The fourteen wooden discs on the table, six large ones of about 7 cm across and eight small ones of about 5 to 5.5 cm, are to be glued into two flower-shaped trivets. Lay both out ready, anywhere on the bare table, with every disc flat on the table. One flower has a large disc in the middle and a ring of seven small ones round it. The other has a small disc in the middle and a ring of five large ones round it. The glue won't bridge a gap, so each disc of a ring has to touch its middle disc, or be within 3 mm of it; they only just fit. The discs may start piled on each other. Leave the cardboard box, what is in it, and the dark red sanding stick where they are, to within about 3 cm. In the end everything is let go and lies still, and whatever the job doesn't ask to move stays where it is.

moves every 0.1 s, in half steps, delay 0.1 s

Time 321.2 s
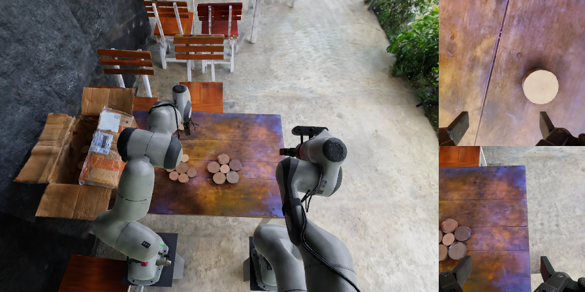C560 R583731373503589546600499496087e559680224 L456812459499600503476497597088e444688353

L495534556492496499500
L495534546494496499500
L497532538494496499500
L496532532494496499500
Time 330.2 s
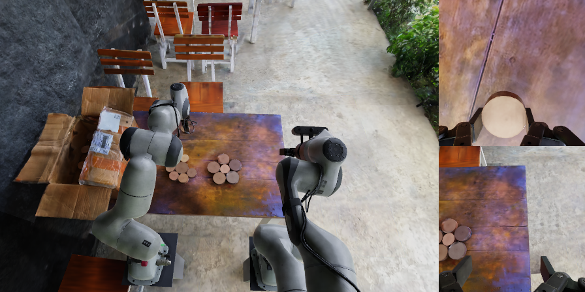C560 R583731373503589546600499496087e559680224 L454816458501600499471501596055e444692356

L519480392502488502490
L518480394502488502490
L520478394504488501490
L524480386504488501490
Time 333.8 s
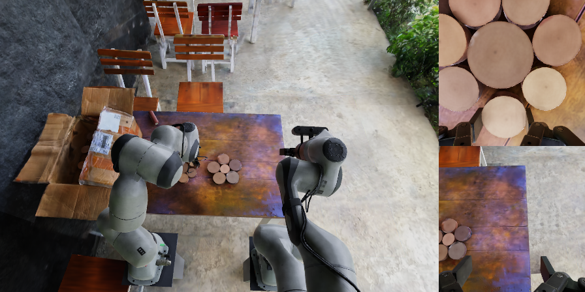C560 R583731373503589546600499496087e559680224 L468823406500600500455500589055e448670332

L501490496
L501492496
L500494498
hold
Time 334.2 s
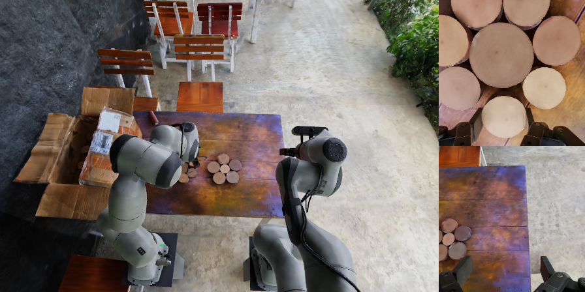C560 R583731373503589546600499496087e559680224 L468822406500600501455500589055e448669331

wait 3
L500504498
L498506500
L498506500
L500506500
L500506500
L500506502
L500506502
L500506502
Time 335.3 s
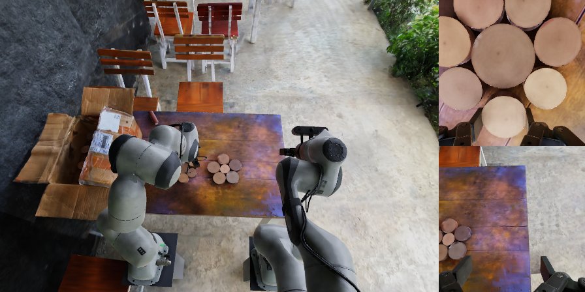C560 R583731373503589546600499496087e559680224 L468822405501600500455500589055e447669331

L500504502
L500504502
L500504502
L499504504
L499504504
L499504504
L501504504
L501502504
L501500504
L503500507
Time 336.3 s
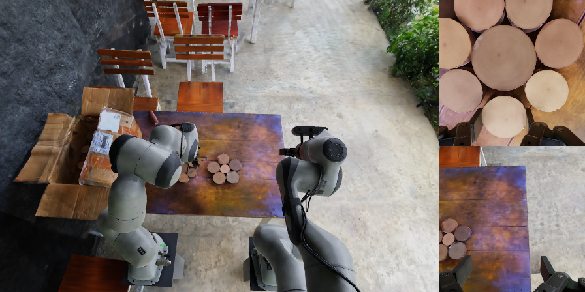C560 R583731373503589546600499496087e559680224 L468822405500600500455500589055e448669332

L503500507
L503500507502500500514
L501500504500500500512
L500500502500498502512
L500500500500498502505
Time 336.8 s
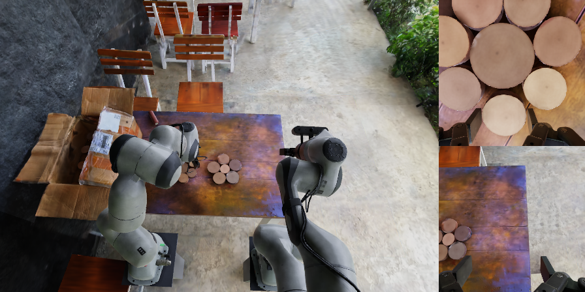C560 R583731373503589546600499496087e559680224 L468822405500600500455500589064e448669332

hold
hold
hold
hold
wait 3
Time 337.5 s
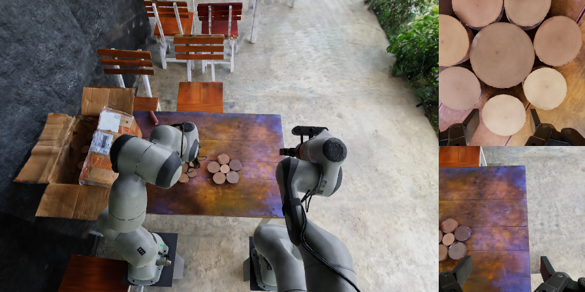C560 R583731373503589546600499496087e559680224 L468822405500600500454500589067e448669332

L509500506
L520500510
L532500516
L535502519
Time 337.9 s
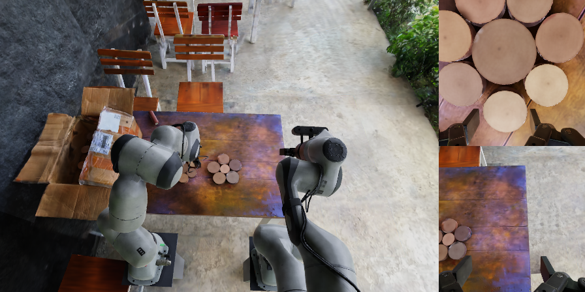C560 R583731373503589546600499496087e559680224 L470822406500600500454500589067e449670332

L531504518
L526506515
L520506514
L518504512
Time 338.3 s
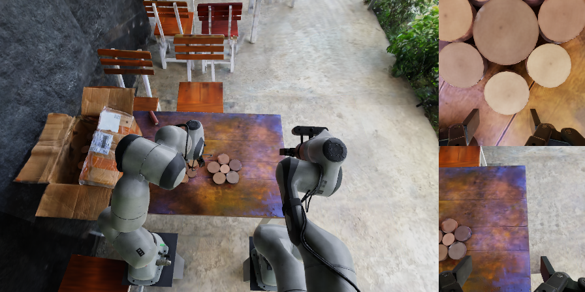C560 R583731373503589546600499496087e559680224 L475822408500600500454500589067e451671332

L514502511
L509502508500502500460
L503502505500502500460
L500502502500502500460
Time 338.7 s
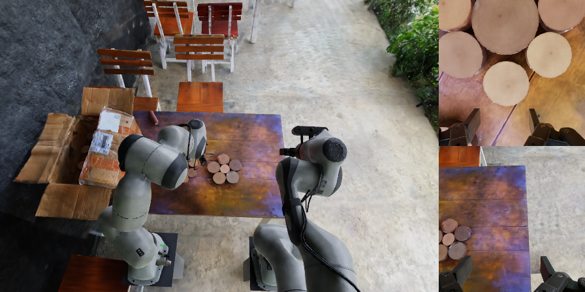C560 R583731373503589546600499496087e559680224 L477822409500600500454500589057e452672333

L500502500500502500460
L500500500500502500467
L500500500500502500478
L500500500500502500493
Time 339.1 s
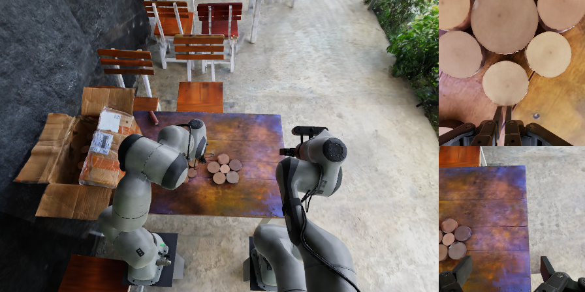C560 R583731373503589546600499496087e559680224 L477822409500600500454500589005e452672333

hold
hold
hold
hold
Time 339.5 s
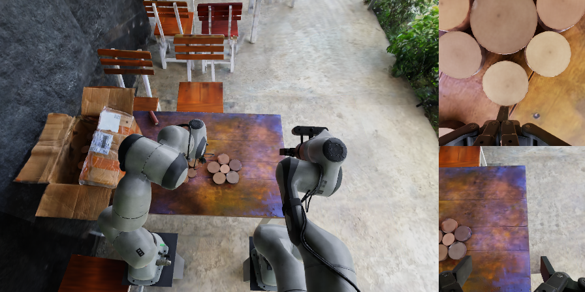C560 R583731373503589546600499496087e559680224 L477822409500600500455500589001e452672333

hold
hold
hold
L498500500
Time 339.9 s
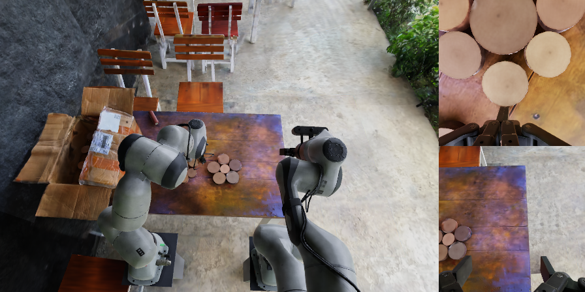C560 R583731373503589546600499496087e559680224 L477822409500600500454500589001e452672333

L494500497
L491500496
L489500494
L489500492
L489500492
L492500490
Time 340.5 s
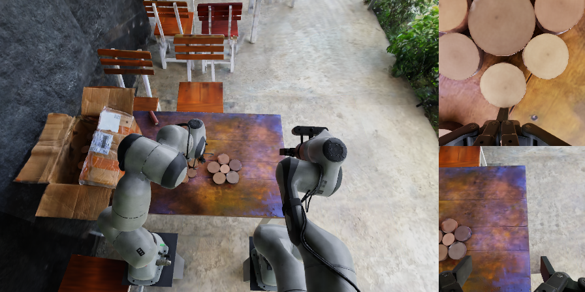C560 R583731373503589546600499496087e559680224 L476822410500600500454500589001e452672333

L492500490
L494500491
L494500489
L494500491
L495498493
L499496496
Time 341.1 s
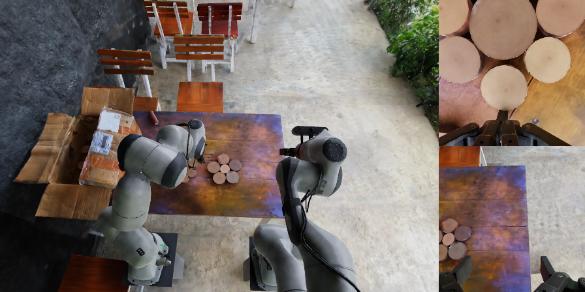C560 R583731373503589546600499496087e559680224 L476823409499600499454501589001e452672334

L500494500
L500492500
L500492498
L500492498
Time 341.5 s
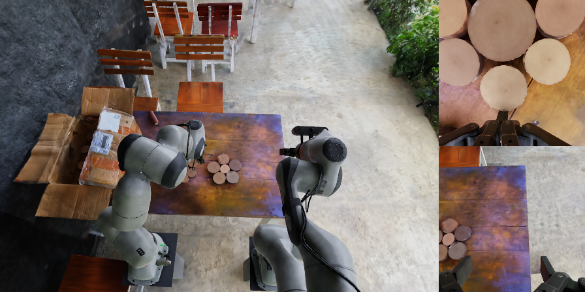C560 R583731373503589546600499496087e559680224 L475823409499600500455500589001e452672333

L500494498
L500496498
hold
hold
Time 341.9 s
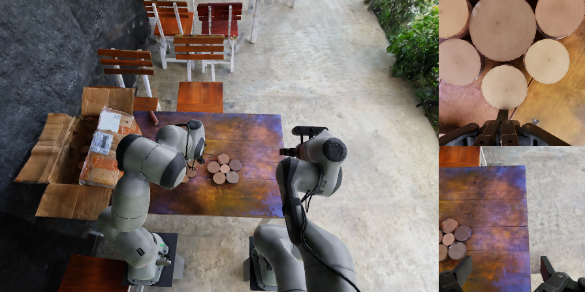C560 R583731373503589546600499496087e559680224 L475822409500600500455500589001e451672333

hold
hold
L498500500
L496500497
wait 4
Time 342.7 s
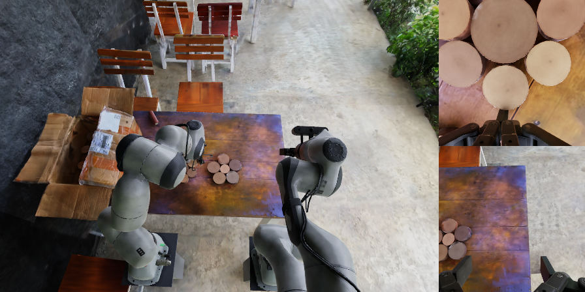C560 R583731373503589546600499496087e559680224 L475822408500600500455500589001e451671333

hold
L509492506
L518488512
L518476512
L517466509
L514450503500508502540
L509438496497516504540
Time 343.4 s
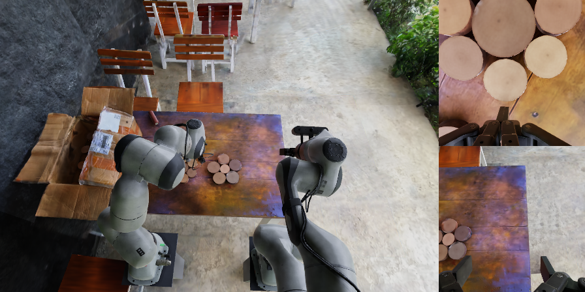C560 R583731373503589546600499496087e559680224 L477819409501600501456499590002e450670331

L507438485497530504540
L505442474495542503540
L503450464495550503540
L502456458495552503540
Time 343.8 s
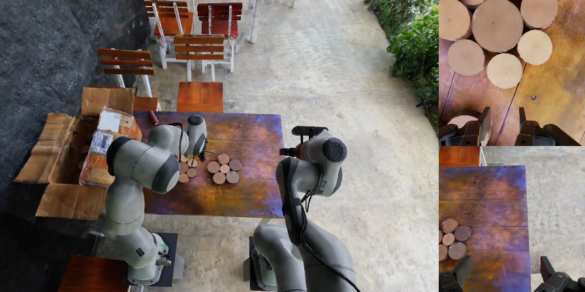C560 R583731373503589546600499496087e559680224 L478811408501600502470499595045e447666327

L507460454498554502537
L509460451498554502525
L509460451498556502514
L509458451497556504500
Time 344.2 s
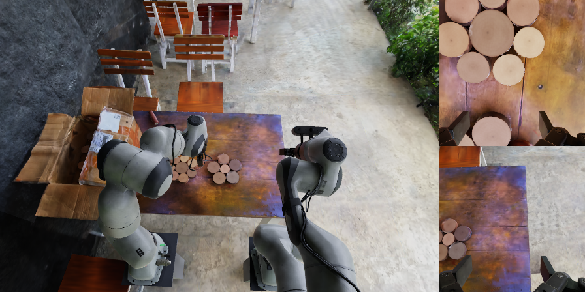C560 R583731373503589546600499496087e559680224 L479805403501600502497498600087e442662322

L509458453497556504500
L509456455497554504500
L509456455498554502500
L509456455498556502500
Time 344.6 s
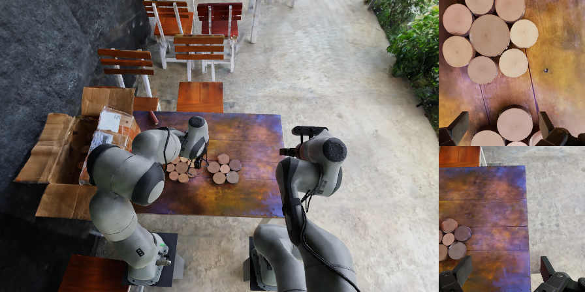C560 R583731373503589546600499496087e559680224 L480800397501600501525499597088e438659316

L508456457497556504500
L506456456497556504500
L508456457497554504500
L508456457497554504500
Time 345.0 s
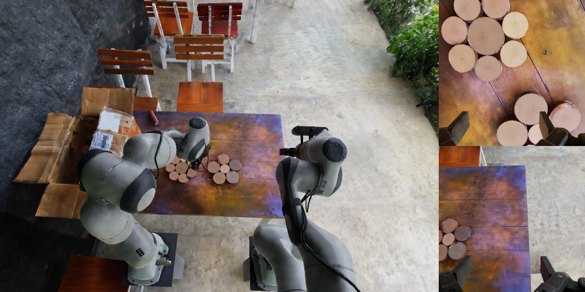C560 R583731373503589546600499496087e559680224 L482794392501600501552499585088e434656310

L508456457500554502500
L508456459500556502500
L508454459500556502500
L508454459499556504500
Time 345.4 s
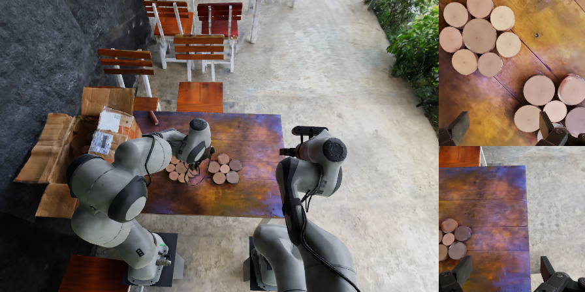C560 R583731373503589546600499496087e559680224 L483789386501600500574499567088e429654305

L508452459499556504500
L510452459499556504500
L510454459500554502500
L510454459500554502500
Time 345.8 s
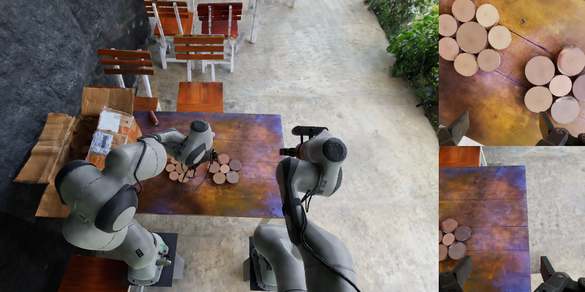C560 R583731373503589546600499496087e559680224 L484783380501600500590499543088e425653299

L506464471500538502500
L501474482499522504500
L499484494501510504500
L500490498501504504500
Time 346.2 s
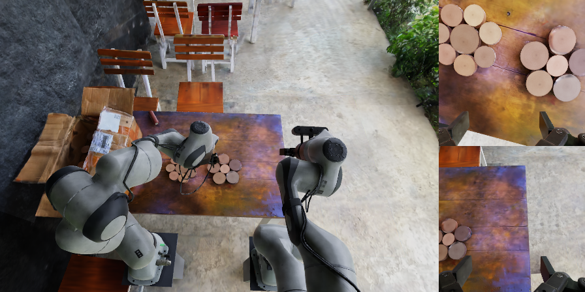C560 R583731373503589546600499496087e559680224 L485779376502600500597498525088e421653295

L502494500
L502492500
L502492500
L502492502
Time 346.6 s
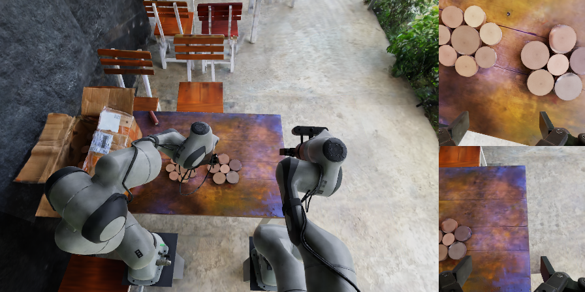C560 R583731373503589546600499496087e559680224 L485779375501600500597499524088e421653294

L504492503
L503494505
L503496505
L504498503
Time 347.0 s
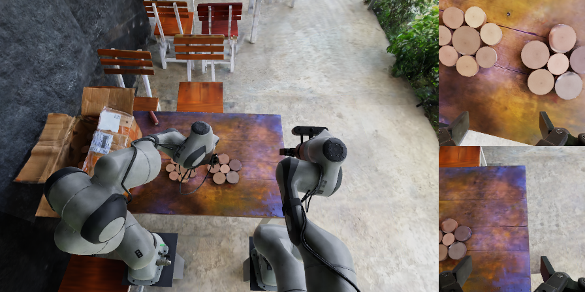C560 R583731373503589546600499496087e559680224 L485778376500600500597500524088e420653294

hold
hold
hold
hold
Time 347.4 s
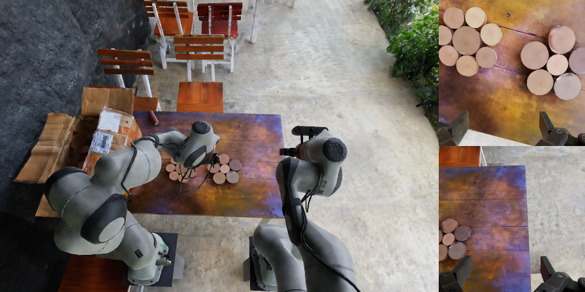C560 R583731373503589546600499496087e559680224 L485778376500600500597500524088e420653294

hold
hold
hold
hold
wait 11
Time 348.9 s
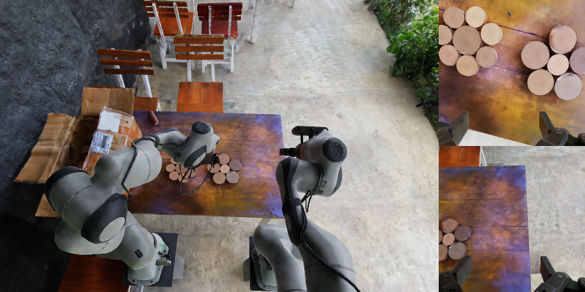C560 R583731373503589546600499496087e559680224 L485778376500600500597500525088e421653294

done
